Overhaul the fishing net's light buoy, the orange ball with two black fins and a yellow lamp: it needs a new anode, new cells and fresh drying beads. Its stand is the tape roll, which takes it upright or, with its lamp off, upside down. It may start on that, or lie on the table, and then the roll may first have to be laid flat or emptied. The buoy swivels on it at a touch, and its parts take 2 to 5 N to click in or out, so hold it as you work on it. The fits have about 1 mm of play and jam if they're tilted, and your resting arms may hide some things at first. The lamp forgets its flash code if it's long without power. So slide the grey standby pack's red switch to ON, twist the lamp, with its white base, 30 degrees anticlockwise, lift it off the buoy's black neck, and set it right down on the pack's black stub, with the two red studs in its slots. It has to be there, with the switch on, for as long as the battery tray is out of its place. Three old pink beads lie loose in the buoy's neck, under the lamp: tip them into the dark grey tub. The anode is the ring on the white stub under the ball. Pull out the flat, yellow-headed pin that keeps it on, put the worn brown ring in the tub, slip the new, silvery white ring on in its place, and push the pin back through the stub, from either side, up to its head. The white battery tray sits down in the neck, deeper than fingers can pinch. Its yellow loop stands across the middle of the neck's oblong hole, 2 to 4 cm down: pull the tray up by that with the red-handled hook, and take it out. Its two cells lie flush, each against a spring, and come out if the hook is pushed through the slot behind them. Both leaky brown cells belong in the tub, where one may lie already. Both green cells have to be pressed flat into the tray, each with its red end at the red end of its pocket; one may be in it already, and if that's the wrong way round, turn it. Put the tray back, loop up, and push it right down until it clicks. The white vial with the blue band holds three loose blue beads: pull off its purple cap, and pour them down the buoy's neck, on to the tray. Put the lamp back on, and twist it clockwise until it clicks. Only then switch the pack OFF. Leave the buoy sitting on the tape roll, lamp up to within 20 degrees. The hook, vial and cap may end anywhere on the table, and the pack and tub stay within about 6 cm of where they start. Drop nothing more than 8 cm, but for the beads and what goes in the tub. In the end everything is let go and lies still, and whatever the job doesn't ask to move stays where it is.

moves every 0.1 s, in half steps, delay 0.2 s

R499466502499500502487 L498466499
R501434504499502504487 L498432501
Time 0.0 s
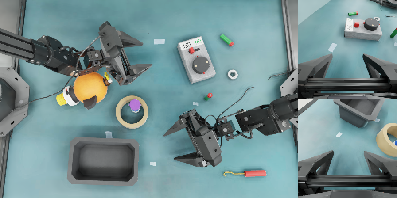C578 R522686257421553471456482588068 L505680324585542531537493407067

R488426519494508507493 L487410496
R480440534492514506500 L473408492
R479462536491514503500 L471430491
R470468543490518505500 L464436489
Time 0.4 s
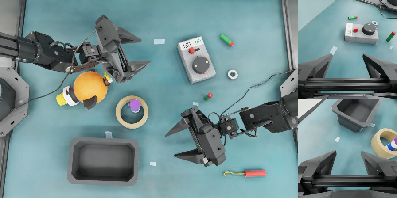C578 R521679260419552473458482589055 L502669323585543531538492408067

R462474551488522507500 L455438484
R456474556486524506500 L453436484
R453478561486528506500 L470458489
R455482560486526506500 L487480494
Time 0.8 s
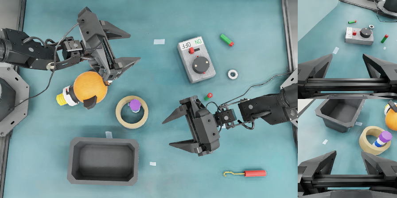C578 R517676269416550479469487594055 L494659321585543531538492408067

R459486553488524505500 L498492499
R471488535491516503500 L502492501
R473486527493512504500 L502494499
R474488524493512504500 L502494501
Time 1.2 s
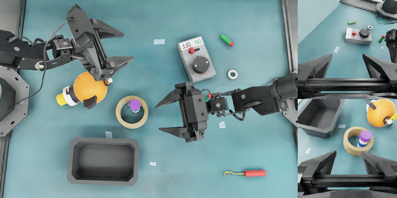C578 R512675278413549488483493598055 L493657321585543531538492408067

R474488526493512504500 L504494501
R476488524493510504500 L504492501
R480488519494508505500 L504492501
R480486517494508505500 L504494501
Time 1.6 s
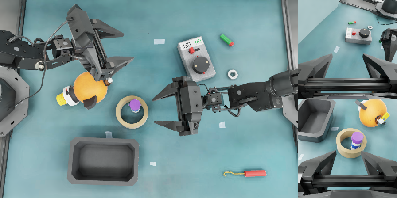C578 R510675283413548492489496599055 L492657321585543531538492408067

R481488513495508503500 L504492501
R481488513495508503500 L504492501
R481488513497506503500 L504492501
R485488510497504503500 L504492501
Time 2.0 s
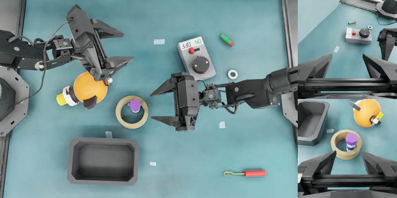C578 R508675285412548495493498600055 L492657321585543531538492408067

R488490505 L504492501
R489490501 L504492499
R489490501 L504492499
R490488499 L504494501
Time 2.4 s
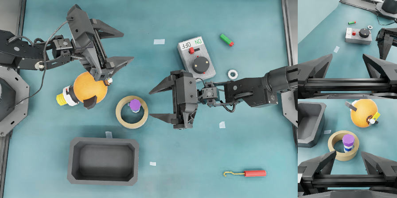C578 R508675287412548496494498600055 L492657321585543531538492408067

R489488501 L502494499
R490488499 L504492499
R489488501 L504492499
R490488499 L504494499
R490488499 L504494499
R490488499 L504494501
R489488501 L504494501
R490488499 L502494501
R492490500 L504492501
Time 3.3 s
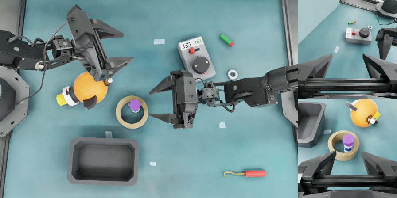C578 R507675287412548496494499600055 L493657320585543531538493408067

R492492500 L504494501
R492492500 L504494501
R492492500 L504492501
R494492500 L502494501
R494490500 L504494501
R494492500 L504494501
R494492500 L504494501
R494492500 L504494501
R494494500 L504492501
R496496501 L504494501
L504494501
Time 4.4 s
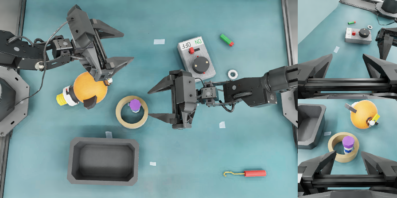C578 R506674287412547496495499600055 L493657320585543531538493408067

L504494501
L504494501
R490502499 L504494501
R482506499 L504492501
R478514498 L504494501
R478514498 L504494501
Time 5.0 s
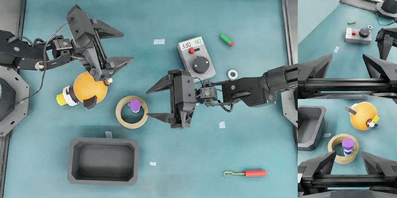C578 R504674287411546496495499600055 L493657320585543531538492408067

R476514497 L504492501
R473512498 L502494501
R478512498 L504494501
R482510499 L504494501
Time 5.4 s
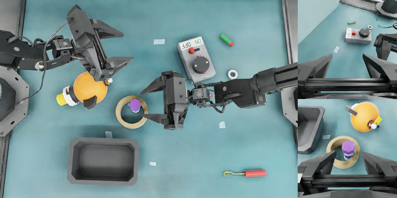C578 R500677286411546496495499600055 L493657320585543531538492408067

R484508499 L504494501
R484508499 L504492501
R484508497 L502494501
R486508498 L502496501
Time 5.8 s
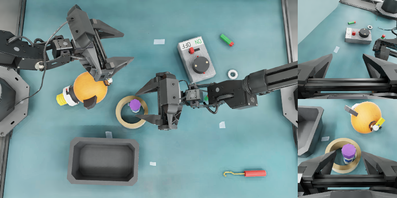C578 R497678286411546496495499600055 L493657320585543531538492408067

R490504499 L504494501
R494502498 L502494501
R496498499 L504494501
L504494501
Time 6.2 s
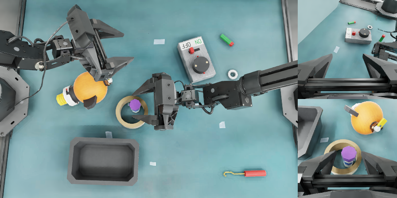C578 R495679286412546496495499600055 L493657320585543531538493408067

L502494501
L504494501
L504494501
L504494501
L504494501
L504494501
L502496501
L502496501
L502494501
L502496501
L504494501
L504494501
L504494501
L504494501
L504494501
L504494501
L504494501
L504494501
L504494501
L502496501
L504494501
L504494501
R501502498500500500460 L504494501
R500500500499500502460 L504494501
R500502500500500500460 L502496501
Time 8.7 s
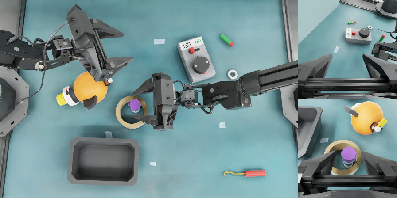C578 R495679286412547496495499600041 L493657320585543531538493408067

R500500500500500500471 L502496501
R502502501500500500471 L504492501
R500500500500500500471 L502496501
L504494501
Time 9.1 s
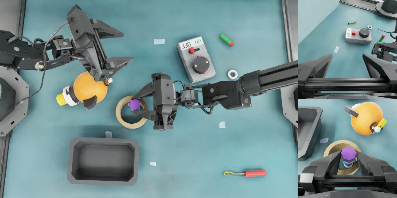C578 R495679286412546496495499600031 L493657320585543531538493408067

L502496501
L504494501
L502494501
L504494501
L502496501
L504494501
L502496501
L504494501
L504494501
L504494501
L502496501
L502496501
L502496501
L504494501
L504494501
L504494501
L504494501
L504494501
L504494501
L504494501
L504494501
L502494501
L502494501
L502494501
R499488498 L502496501
R496474493 L502496501
R496450493 L502496501
R493426488 L504494501
R499412483500498506490 L504494501
R505408476500496508490 L504494501
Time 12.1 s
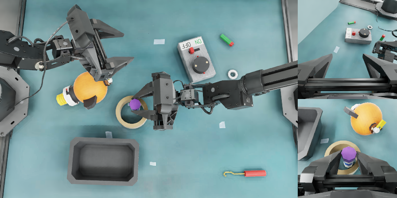C578 R495673286412548496496499600031 L493657320585543531538493408067

R522422461499492510490 L504494501
R536434448499488512490 L504494501
R547450439501484511490 L504494501
R536466454500488506490 L502496501
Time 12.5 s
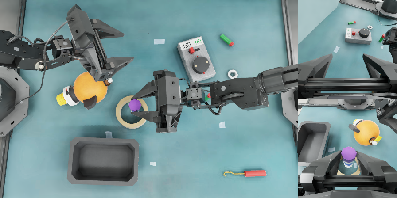C578 R497662281410543493492500600031 L493657320585543531538493408067

R539478453500488506490 L504494501
R547486447499486504490 L502496501
R557488435499482504490 L504494501
R543490448499486504490 L504494501
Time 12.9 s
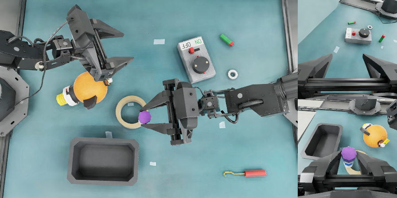C578 R505657271410540485483499599031 L493657320585543531538493408067

R542496450499486502490 L502496501
R547502447499484502490 L502496501
R556504437499482502490 L504494501
R544504448499484502490 L502496501
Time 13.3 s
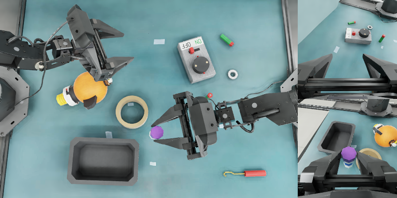C578 R511656263411539478476499597031 L493657320585543531538493408067

R541512452500484500490 L502496501
R544524450501484496490 L504494501
R551530442502482494490 L502496501
R547542445502482492490 L502496501
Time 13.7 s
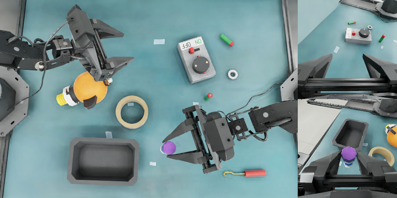C578 R518658254413539470466499594031 L493657320585543531538493408067

R540552458502486492490 L504494501
R531558472503490490490 L502496501
R525552478503492490490 L502496501
R522546482505494491490 L502496501
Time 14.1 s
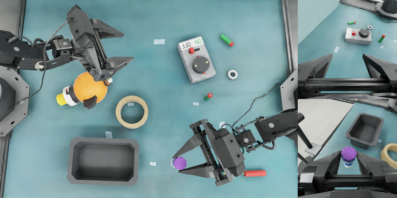C578 R525664245417542462458499591031 L493657320585543531538493408067

R516542488504496493490 L502496501
R515538492502496494490 L502496501
R511536497 L502496501
R511534497
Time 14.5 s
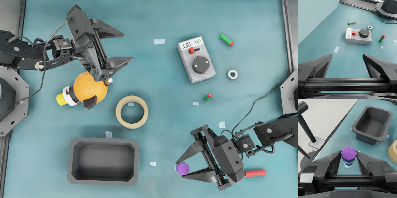C578 R527669243419544460455499590031 L493657320585543531538493408067

R509532498
R511532497
R511532497
R511526499
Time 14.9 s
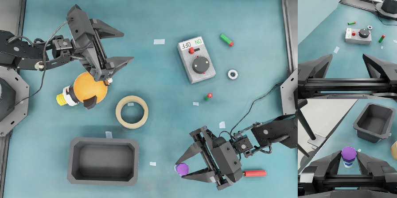C578 R527672242420544460455499589031 L493657320585543531538493408067

R511518499 L502496501
R510516501
R510516501504498495490
R510516501504498495490
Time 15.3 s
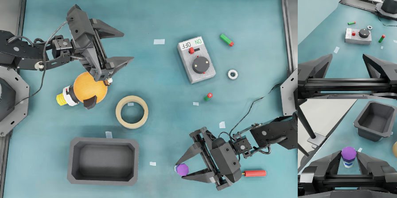C578 R527673242420545460455499589031 L493656320585542531538493408067

R510516503
R508512502
R508512502
R506510502
R508512502
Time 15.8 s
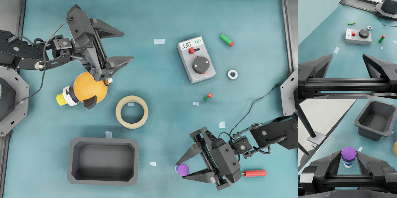C578 R527674242420545460454499589031 L493656320585542531537493408067

R506510502
R508512502
R506510500
R508512502
R508512502
R508512502
R506510502
R508512502
R506510502
R506510502
R506510502
R506510502
R506510502
R506510502
R504508501
R502504501
R502508501
R502514501
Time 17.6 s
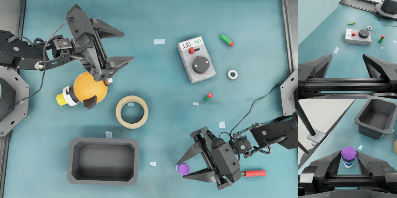C578 R528675242421546460454499589031 L493656320585542531537493408067

R502514501
R502514501
R501514498
R502514501
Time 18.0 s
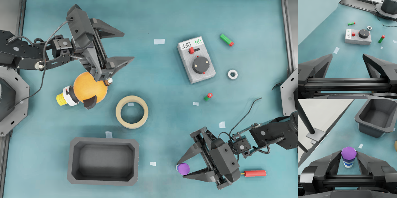C578 R528677242421546460454499589031 L493656320585542531537493408067

R502510501
R502512499
R500512500
R500512500
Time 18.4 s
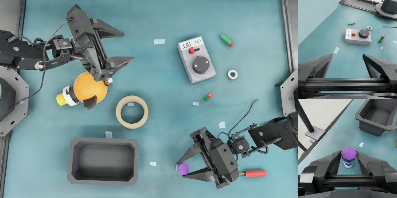C578 R528679242421546460454499589031 L493656320585542531537493408067

R500512500
R500500500
R500500500500500500490
R499498502
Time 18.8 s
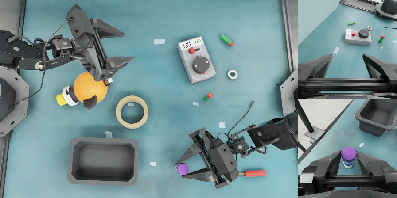C578 R528679242421545460454499589031 L493656320585542531537493408067

hold
hold
R500500500500500500521
R500498500500500500521
R500500500500500500516
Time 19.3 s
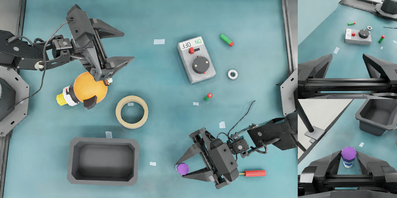C578 R528679242421545460454499589033 L493656320585542531537493408067

hold
hold
hold
hold
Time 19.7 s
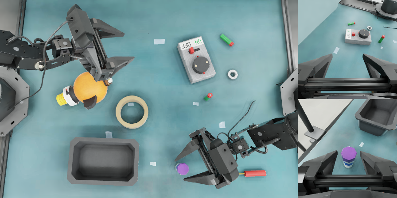C578 R528679242421546460454499589050 L493656320585542531537493408067

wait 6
R513478506 L488500492510510507485
R523456513 L474500484521520514485
R527442521502500501500 L461504478527524521491
R529444523506500502500 L452512478529524523500
R521462535518498501500 L450514477529524523500
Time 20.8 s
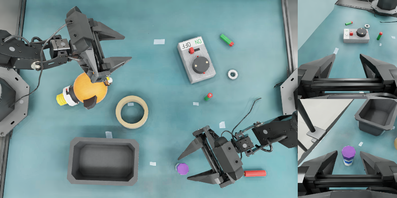C578 R531674244421546460454499589050 L491654318586544527528505404052

R513478548529496500500 L451516475529524523500
R505492560537496496500 L453516476529524523500
R504496566541496495500 L453518476529526523500
R501500567542494494500 L459512475526524516500
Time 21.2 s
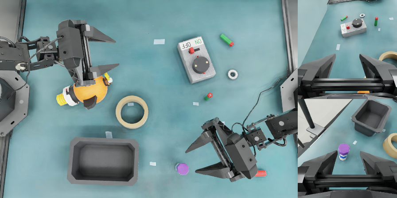C578 R534669250422552465451485586050 L484654314584549523511526404052

R502500565542492494500 L467506478526522512500
R496496555533494493500 L471504477524520509500
R493492546524496495500 L473504478524520509500
R487486536520496497500 L461532478517518522500
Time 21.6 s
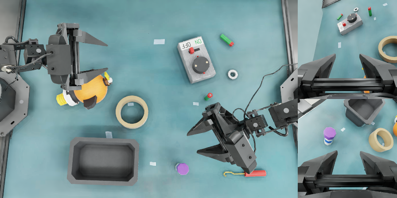C578 R536671262427564476444464575050 L478652311585549520495545411052

R487486538519496499500 L450556477508514536500
R494494542523494492500 L456548479508512529500
R502502551528492483500 L470526481512514516500
R500500548525492485500 L480510484517516507500
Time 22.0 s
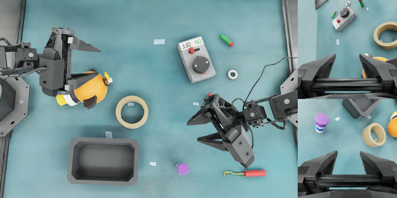C578 R536671268430569481439457567050 L473656308580558517482551416052

R493492546522492490500 L482506484517516505500
R488488542521490494500 L473512479522522509500
R486486540521490494500 L464518475527526514500
R491490552522488488500 L460522474528528517500
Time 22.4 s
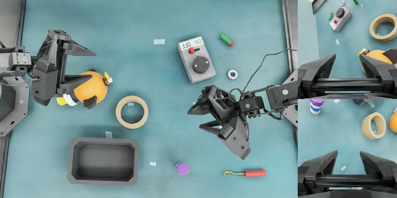C578 R537672276438578488431454555050 L471654306581556516473561426052

R491490564526484483500 L458522473528528517500
R494492569523484478500 L461520476527526514500
R494494561517486478500 L464522479523522513500
R494496548514488481500 L472522483517518511500
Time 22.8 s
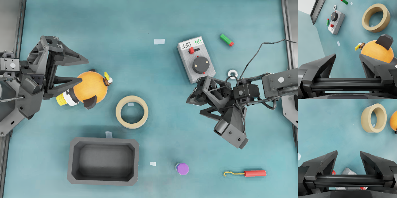C578 R537671288449586495419454538050 L464653301581557514456573448052

R493498529507494490500 L481524488509510511500
R491498522505494491500 L482524490505508510500
R493498523503492490500 L482524490505508510500
R495498525503494490500 L484524491505506510500
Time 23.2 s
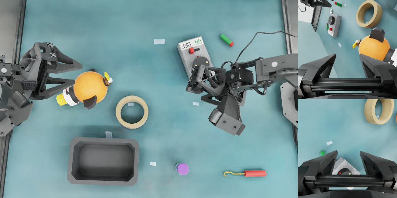C578 R538672292456590497414459531050 L462653300581558512452577458052

R493498525502496492500 L486524492505506510500
R492498521502496492500 L486522490506506508500
R492498521502496492500 L486524492504506507500
R494498519502494492500 L486522492503506509500
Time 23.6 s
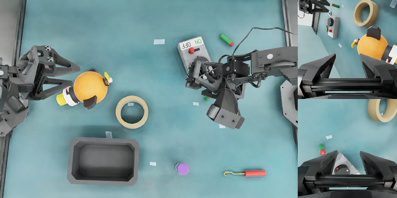C578 R538672296461592497411463525050 L460653299580558512449578464052

R495498517502496494500 L487524494503504509500
R493496510 L490522497500502508500
R492496506 L491522495498500508500
R493496504 L492524498496498507500
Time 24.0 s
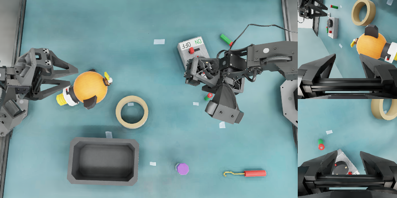C578 R538672299464593497409466522050 L460653298580558511447579469052

R493496504 L492522500498498508500
R493496504 L492522498498500508500
R495498503 L492524498498500508500
R493498502 L494520498496498507500
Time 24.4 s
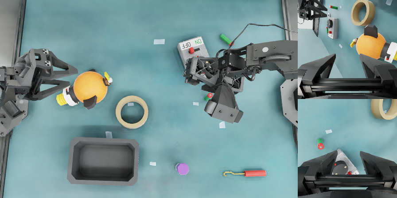C578 R538672299464593497409466522050 L459653298580558511447579469052

R496500501 L494522498496498507500
R496498501 L494522500496498507500
R496498501 L494520500496498507500
R495498503 L494522500498498508500
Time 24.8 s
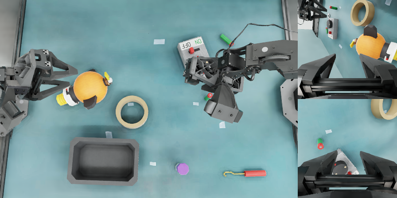C578 R538672299465593497409466522050 L459654298580559511447579469052

R496498501 L495520503498496506500
R496496501 L494520500496496505500
R495496503 L494522498496498507500
R496496501 L495522496498500508500
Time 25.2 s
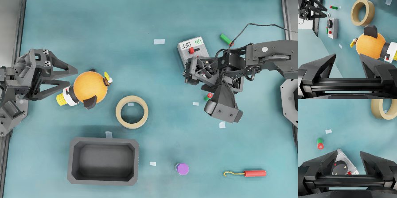C578 R538672299465593497409466522050 L459653298580558512447579469052

R496498501 L494522498498500508500
R496498501 L494522498496500507500
R496496501 L494522498496498507500
R496498501 L494520500496496507500
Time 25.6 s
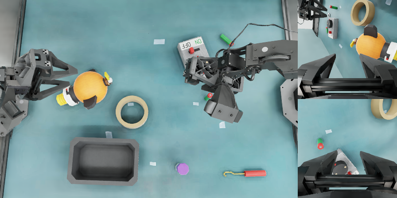C578 R538672299465593497409466522050 L459654298580559511446579470052

R496498501 L494520500498498508500
R496496501 L494522500498498508500
R496496501 L496520499498498508500
R495498503 L496520499496498507500
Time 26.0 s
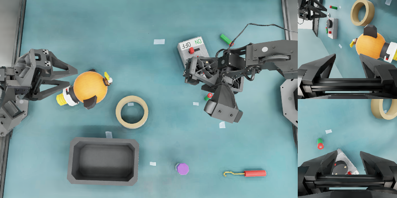C578 R538672299465593497409466522050 L459654298580559512447579469052

R496496501 L495520496496500507500
R496498501 L495522496498500508500
R496498501 L496520501496498505500
R496500528503490490500 L485524494507508511500
